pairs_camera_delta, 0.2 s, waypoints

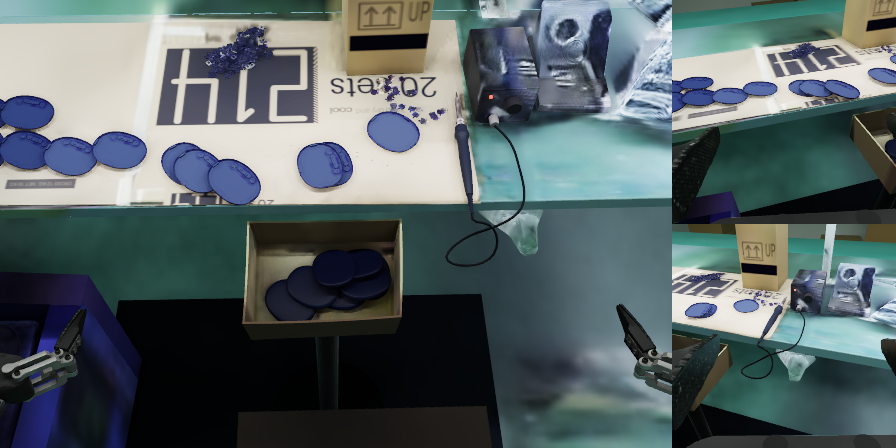R 330 70 718, -28 -67 69, 96 -25 15, 100. L -314 82 749, 18 -63 75, 98 14 -12, 100. Camera 845, 0 -53 -85

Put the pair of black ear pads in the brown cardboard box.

L: position x=+49 y=-26 z=+33 rotation rx=-4.8 ry=-0.9 rz=-1.8
